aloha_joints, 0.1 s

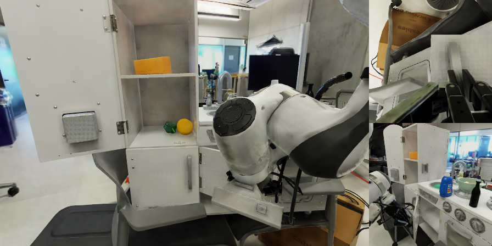R joints -9 51 25 -112 -97 128 141, 602 69 86, 38 -51 -77, 78 63 -3, 13. Camera 235 394 411, 93 -29 -25, -30 -95 -3
[-0.150, 0.891, 0.435, -1.951, -1.686, 2.228, 2.464, 0.15]

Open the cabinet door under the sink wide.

[-0.055, 0.950, 0.487, -1.850, -1.471, 2.050, 2.590, 0.00]
